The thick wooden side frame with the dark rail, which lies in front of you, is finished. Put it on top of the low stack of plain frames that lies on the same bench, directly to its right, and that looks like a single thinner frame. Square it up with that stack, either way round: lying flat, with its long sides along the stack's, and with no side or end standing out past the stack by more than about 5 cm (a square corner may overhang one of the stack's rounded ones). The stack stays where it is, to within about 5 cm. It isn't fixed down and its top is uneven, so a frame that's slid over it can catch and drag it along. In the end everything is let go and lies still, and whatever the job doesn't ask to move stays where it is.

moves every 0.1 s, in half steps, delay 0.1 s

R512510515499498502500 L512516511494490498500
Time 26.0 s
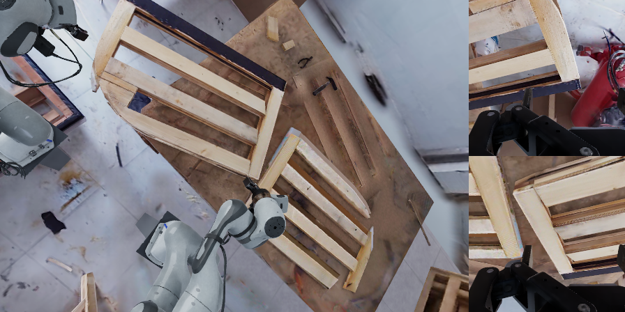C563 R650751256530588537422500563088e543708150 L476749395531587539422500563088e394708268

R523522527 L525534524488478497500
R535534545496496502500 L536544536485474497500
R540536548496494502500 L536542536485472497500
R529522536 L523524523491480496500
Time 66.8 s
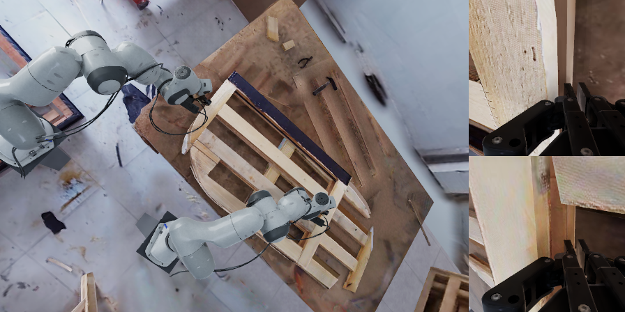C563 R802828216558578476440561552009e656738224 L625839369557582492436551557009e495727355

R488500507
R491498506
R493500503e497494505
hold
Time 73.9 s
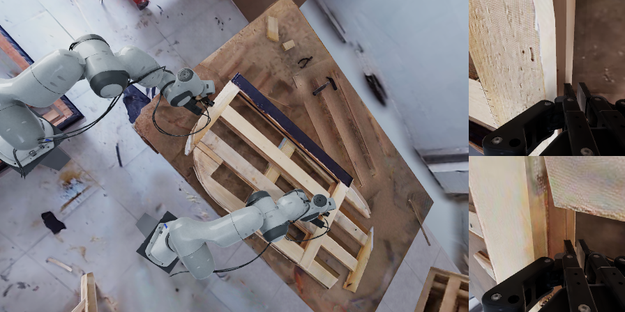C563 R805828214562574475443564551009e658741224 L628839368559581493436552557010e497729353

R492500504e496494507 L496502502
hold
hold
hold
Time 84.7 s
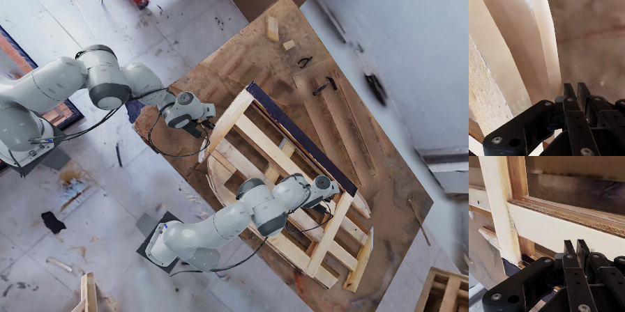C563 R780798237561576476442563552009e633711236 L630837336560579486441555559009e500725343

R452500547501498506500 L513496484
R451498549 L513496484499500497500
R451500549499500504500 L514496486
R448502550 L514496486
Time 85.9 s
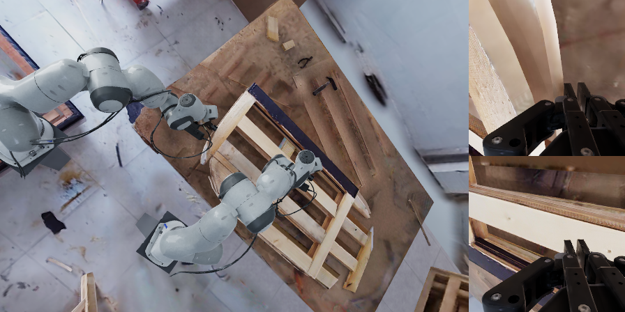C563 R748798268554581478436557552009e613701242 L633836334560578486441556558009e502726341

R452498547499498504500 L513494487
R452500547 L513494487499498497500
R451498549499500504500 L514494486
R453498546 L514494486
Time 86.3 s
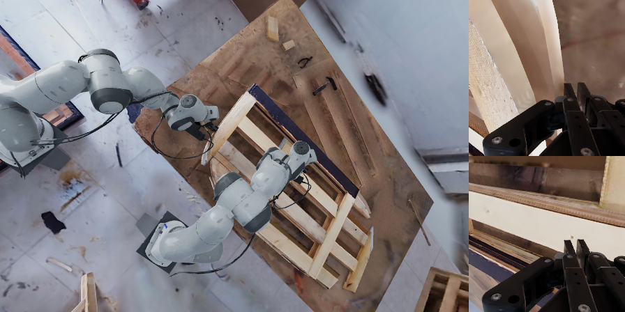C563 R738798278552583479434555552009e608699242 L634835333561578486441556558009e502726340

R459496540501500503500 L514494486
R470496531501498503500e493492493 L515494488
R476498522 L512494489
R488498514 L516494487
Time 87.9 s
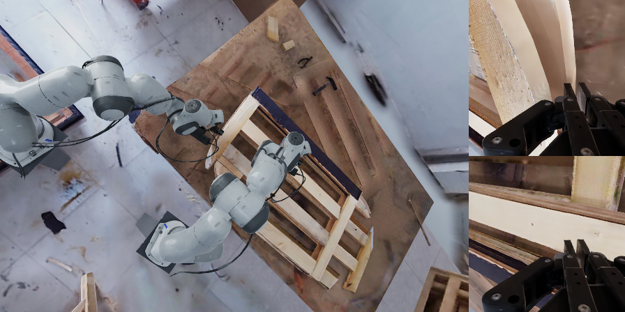C563 R730797286550584479433553552009e604698242 L641832327563576486442559557010e504728335

L506500502
L506498502
L504498501
L504498501
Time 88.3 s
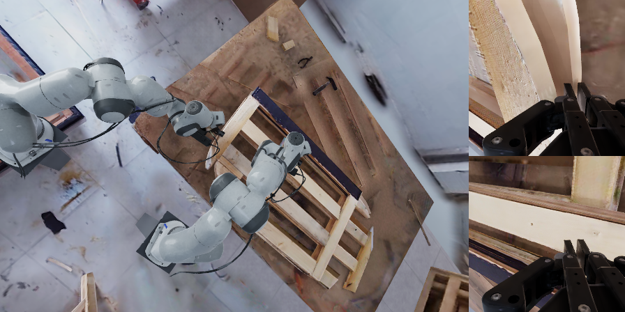C563 R730797286550584479433553552009e604698242 L641832326563576486442558557010e505729334

L504498501
L504498501
L504498501
L504498501
L504498501
L504498501
L504498501
L504498501
L504498501
L504498501
L507498500
L508496498
L512496496499500497500
L513494494
L516492491
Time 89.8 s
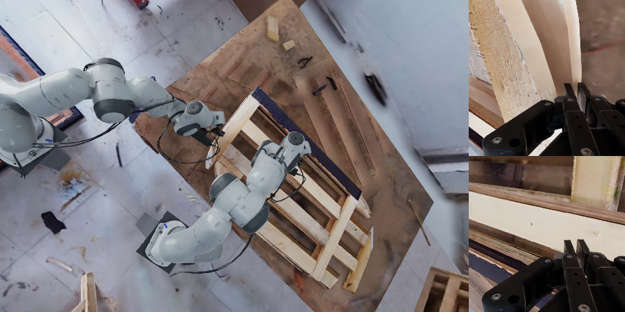C563 R730797286550584479433553552009e604698242 L642832326563576486442558557010e505729334

L517492489
L518490488
L519488486
L519488486501500496500
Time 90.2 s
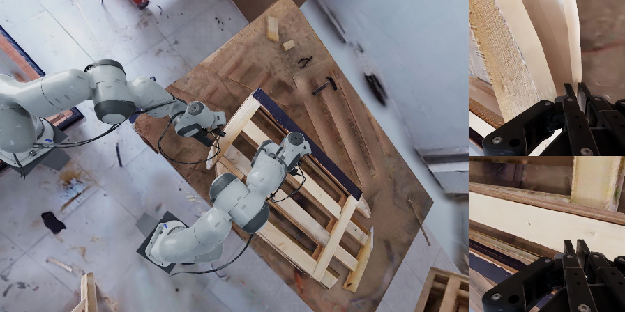C563 R730797286550584479433553552009e604698242 L643832326563576486442558557010e506729333

L519486486
L520484487
L519484489
L519482489
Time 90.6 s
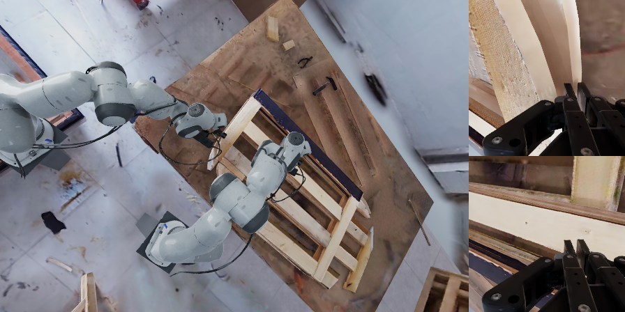C563 R730797286550584479433553552009e604698242 L645832324564576487442558557009e506730331

L519482489
L522480488
L522480488499498494500
L522478488500498493500
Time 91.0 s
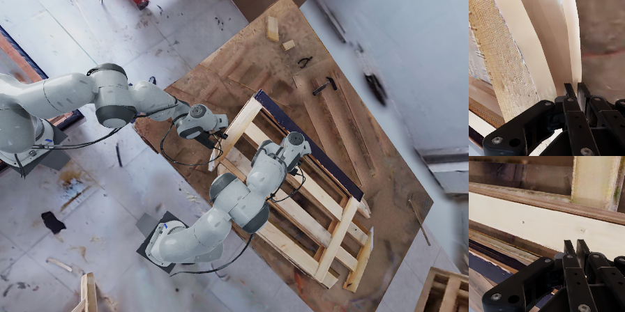C563 R730797286550584479433553552009e604698242 L646831323563576487442558557009e507731330

L521478490502500494500
L521476490
L523474491
L523474491499498494500
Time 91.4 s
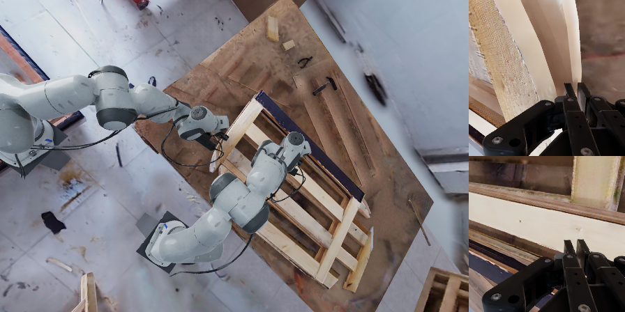C563 R730797286550584479433553552009e604698242 L647831322564576487442558557009e508732329

L523474491500498493500
L523472491500500493500
L525472491500500493500
L525470491
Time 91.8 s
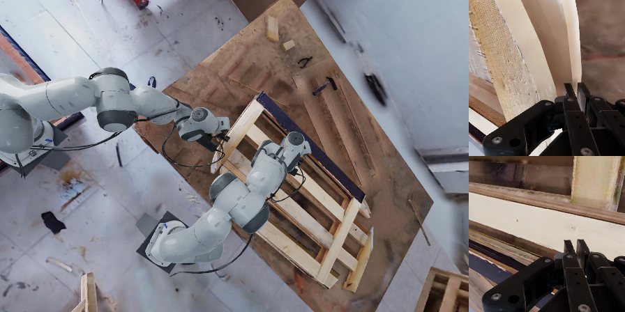C563 R730797286550584479433553552009e604698242 L649831321564575487442559557009e508733328

L525470491
L523472491
L523472491
L524472492502498494500
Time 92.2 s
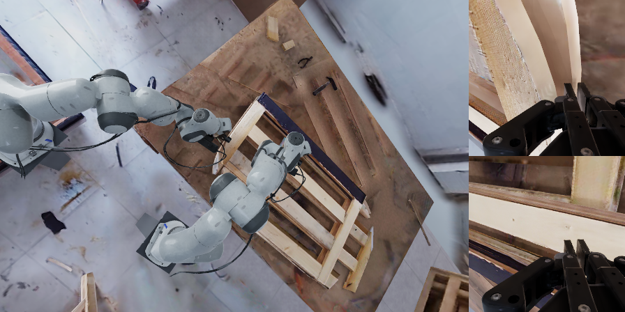C563 R730797286550584479433553552009e604698242 L650830319565575487443559557009e509734327

L524470492502498494500
L522472493500500493500
L518472495499500494500
L514474500
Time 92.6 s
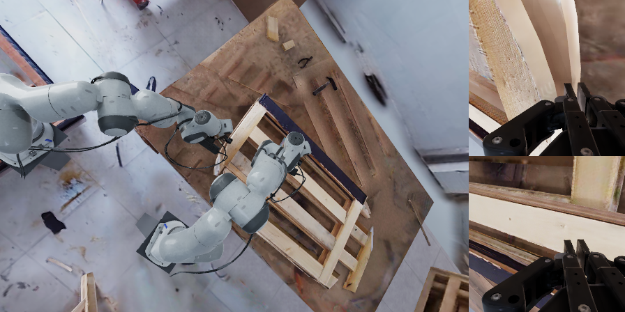C563 R730797286550584479433553552009e604698242 L652830318565575488443559557009e509735325

L513476499
L514474497
L514474497
L514474497
L514474497
L514474497
L514474497
L514474497
L514474497
L514474497
L517474497500500493500
L519474493500500493500
L522474493500500493500
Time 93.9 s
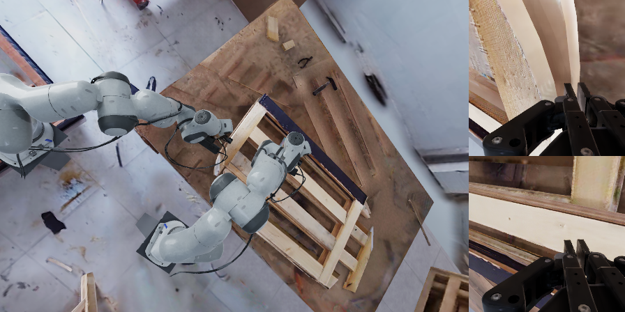C563 R730797286550584479433553552009e604698242 L652830318565575488443559557009e509735325

L523474491502500494500
L525474491502500494500
L524474489502498494500
L522480488
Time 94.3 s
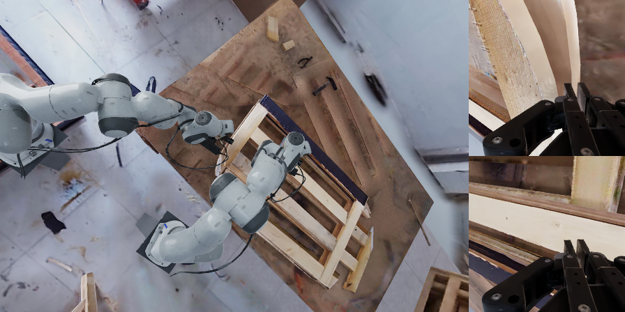C563 R730797286550584479433553552009e604698242 L654829318566574488443559558009e510736324

L518490488
L500500500500500500500
hold
L488502507
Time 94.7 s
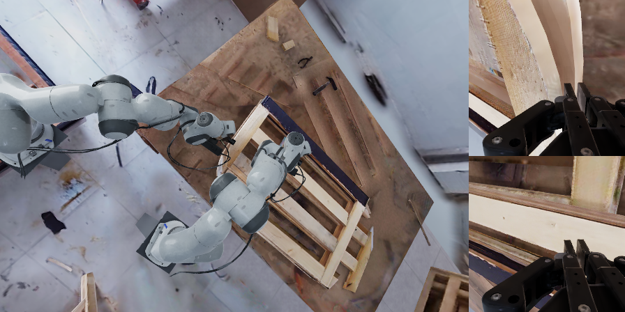C563 R730797286550584479433553552009e604698242 L655827317567574489444560557009e510736322

L488502507
L490504508
L494506508
L494506508
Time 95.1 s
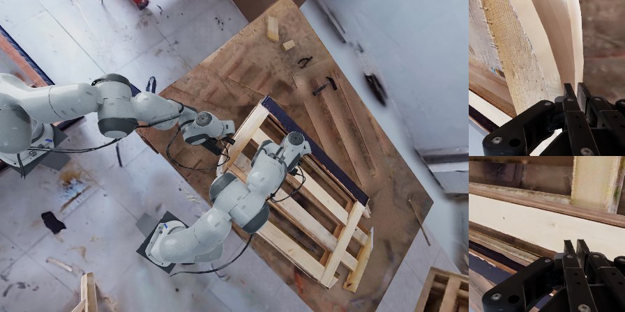C563 R730797286550584479433553552009e604698242 L655826317567573489444560557010e510735323

L494506508
L489512512
L486518514501500498500
L489540509502500494500
L493564503503498492500
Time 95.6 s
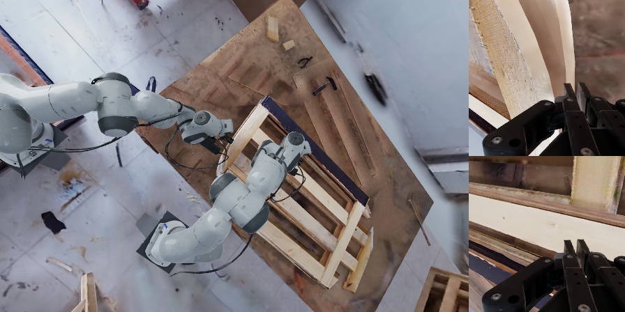C563 R730797286550584479433553552009e604698242 L653829318568573489445560557010e510736324

L504558498502498494500
L513532494
L515502496499502497500
L509498497
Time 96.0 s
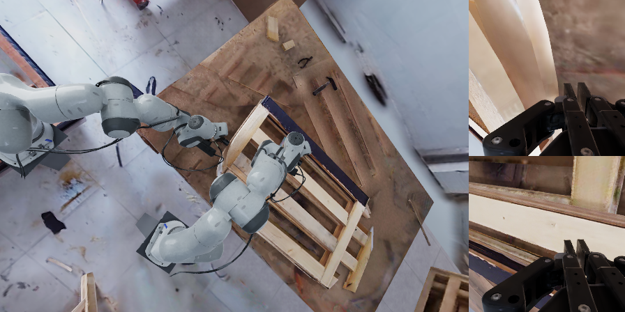C563 R730797286550584479433553552009e604698242 L654838317571570490446562557010e512743324

L505502496
L508498496
L512496493
L514494490501498498500
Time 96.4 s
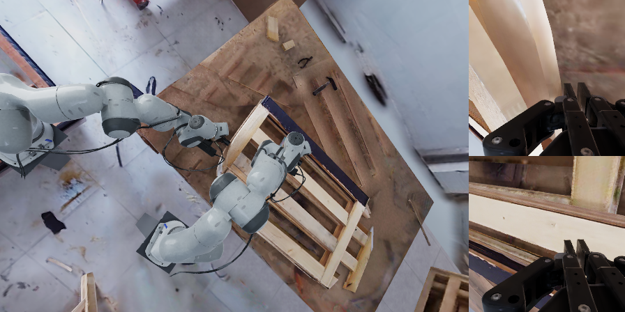C563 R730797286550584479433553552009e604698242 L655838317571570490447562558009e512744324

L516492487
L517490482
L518490481
L518490481
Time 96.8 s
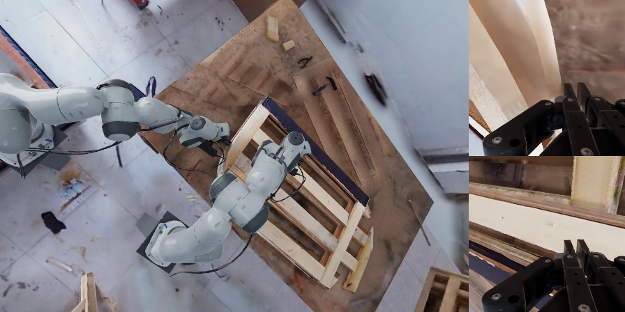C563 R730797286550584479433553552009e604698242 L656837317571570491446561558009e512745322

L518488481
L519488479501500496500
L518488481
L519488479
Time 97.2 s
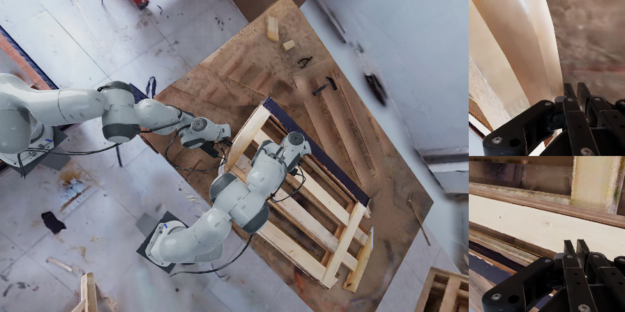C563 R730797286550584479433553552009e604698242 L658837316571570492446561558009e513746321

L518488481
L518488481
L516488479
L516488479
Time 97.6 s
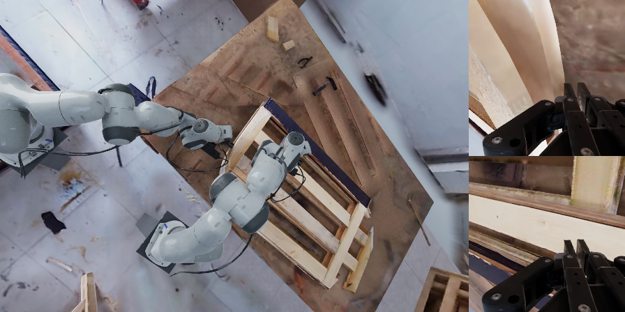C563 R730797286550584479433553552009e604698242 L659836315571570492447561558009e513747319

L518488481
L518488481501500496500
L518488481
L516488479
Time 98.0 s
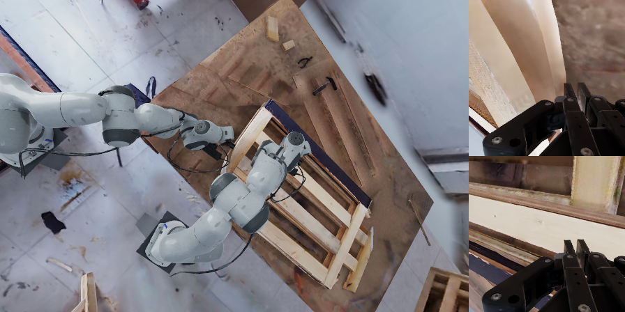C563 R730797286550584479433553552009e604698242 L661835314572569492447561558009e513748318

L516488479
L515488481
L518486481
L518486481
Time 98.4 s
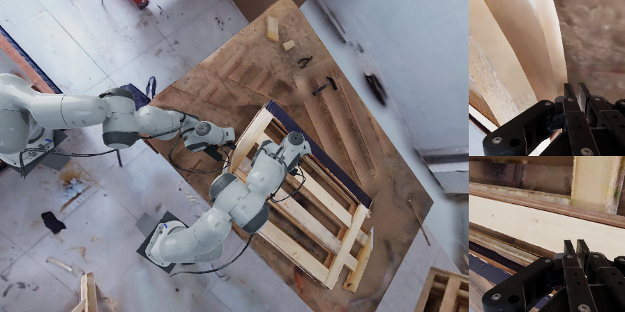C563 R730797286550584479433553552009e604698242 L662834312572569493447561559009e514750316

L518486481499500494500
L516486479
L515488481
L516486479
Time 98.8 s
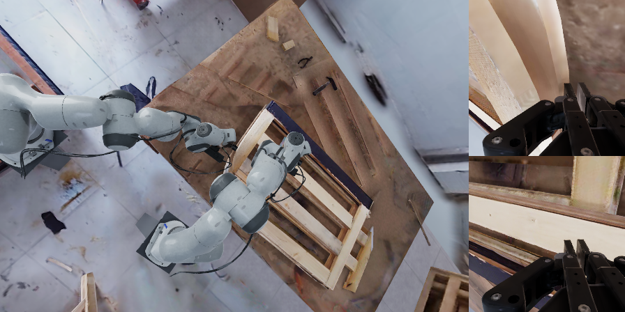C563 R730797286550584479433553552009e604698242 L664834311573568493447562558009e514751315

L514488483
L510490485
L508492488
L506492487
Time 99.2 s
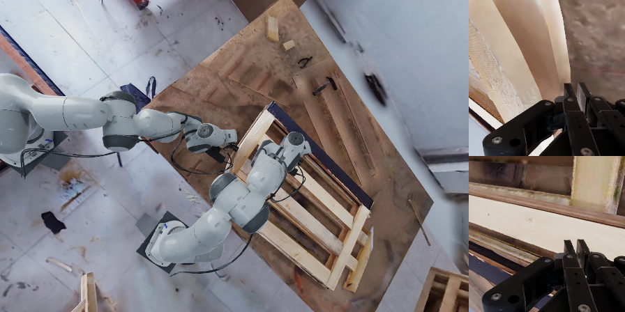C563 R730797286550584479433553552009e604698242 L665833310573568493448562558009e514753314

L506492487
L506492487
L506492487
L506492487
L506492487
L506492487
L506492487
L506492487
L506492487
L509492487
L510490485
L514490483501500496500
L515490481
L514492483499500494500
L506502502
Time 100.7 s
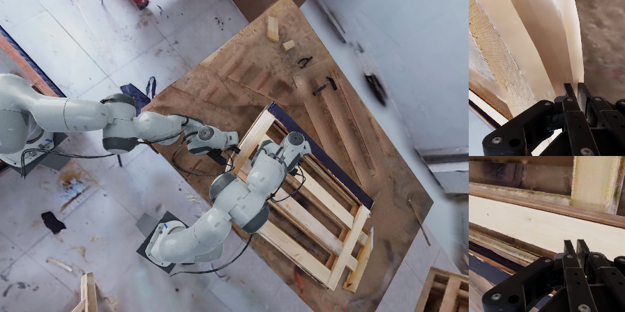C563 R730797286550584479433553552009e604698242 L667831307574566493449563558010e514755313

L508500498
L509498494501500496500
L513496492
L513496487
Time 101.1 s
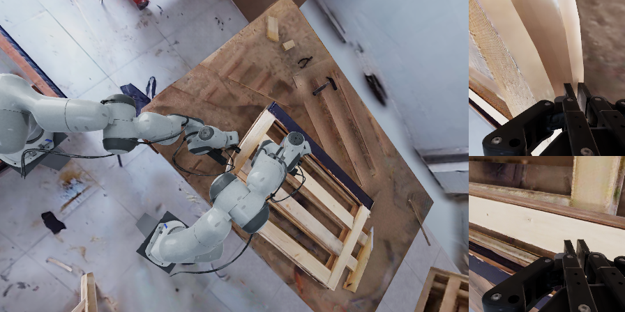C563 R730797286550584479433553552009e604698242 L668831308575566493449564558010e514756313

L513494484501502496500
L512494482
L512494482
L500500500500500500500
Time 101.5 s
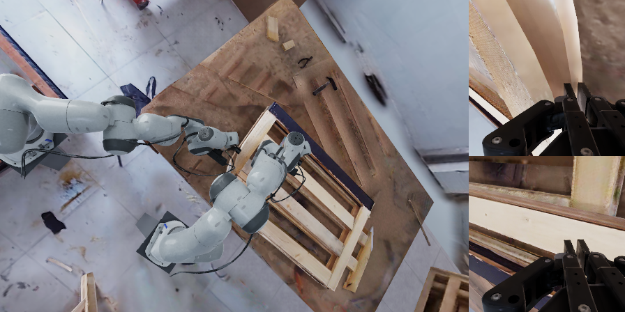C563 R730797286550584479433553552009e604698242 L669831308576565493451564559010e514758312

L500500500
L497500501
L498500499
hold
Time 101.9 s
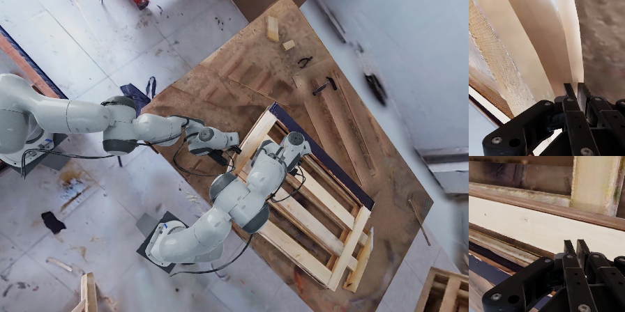C563 R730797286550584479433553552009e604698242 L670831307576564493451564559010e514759312

L498502503
hold
hold
hold
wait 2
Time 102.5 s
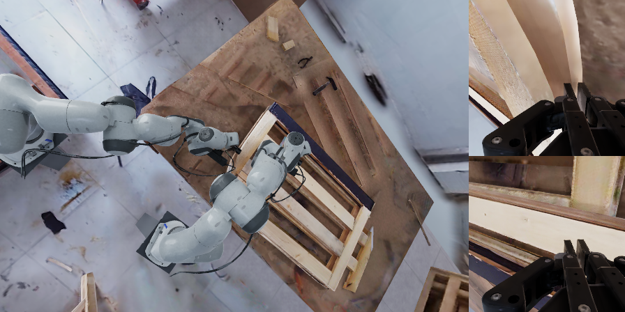C563 R730797286550584479433553552009e604698242 L669831307576565493451564559010e514757312

hold
R492500504 L472496510
R484502509 L445490521
R483502511 L438488521
R483502511 L440490515
R481502511 L439492512
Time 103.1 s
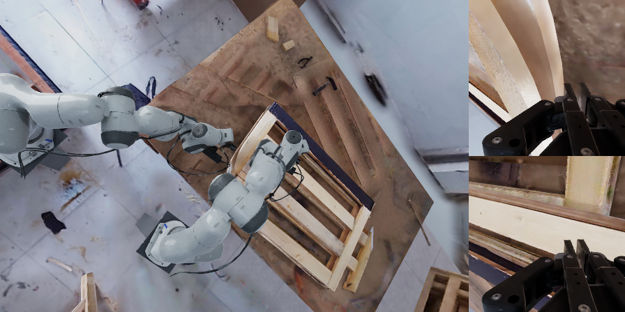C563 R727798288550584479432553552009e603697242 L660829311576565494450564558010e512744317

R476504515 L428490515
R482502509 L452490511
R481502511 L455490511
R473504516 L448490509
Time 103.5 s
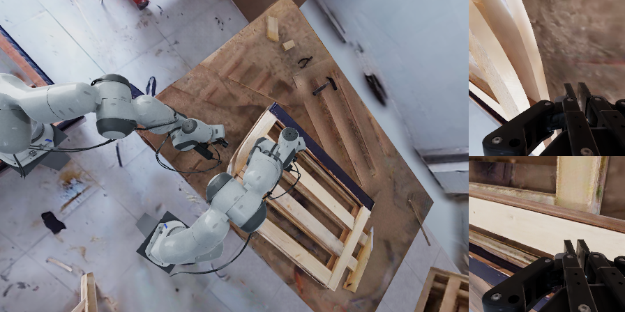C563 R723799291550584479432553552009e601697242 L648827314576565494450564558010e508732323

R463506523 L428486515
R477502513 L450488510
R477502513 L454490508
R467504521 L447492508
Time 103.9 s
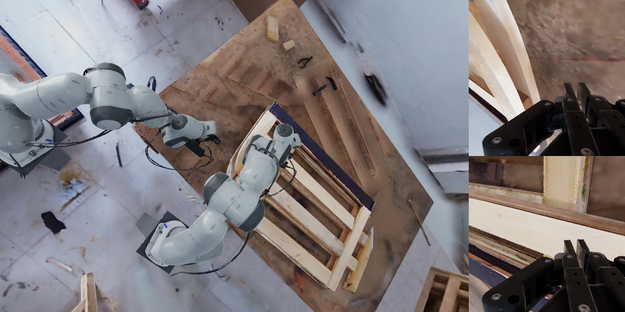C563 R717800295550584479432553552009e599697243 L638825317576565494450564558010e504724327

R452508533 L428488515
R470504521 L453488512
R472504517 L457488507499502502500
R462508525 L450490507499500504500
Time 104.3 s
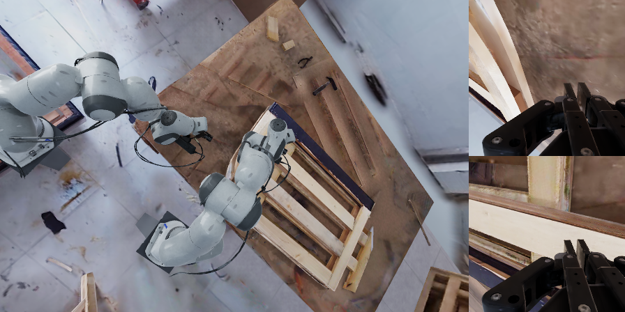C563 R710801300550584479432553552009e595696243 L626823320576565494450564559010e498717333

R443510539 L428486515500500507500
R463506523 L453486510
R472504520498502499500 L458488506501500506515
R462508528498502496500 L447492511502500508515
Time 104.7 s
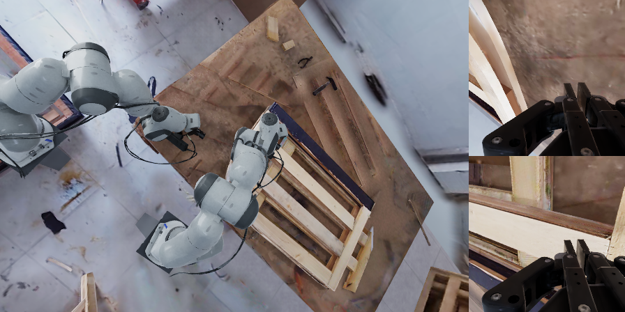C563 R701803306550584479432552552009e592697244 L615821322573568494448562559011e492709334

R442510543496502495500 L428486515502500511513
R462506528496504495500 L453486512500500507500
R474506521496504495500 L462484513500500507515
R466510526496502495500e489508512 L456480516500500507515
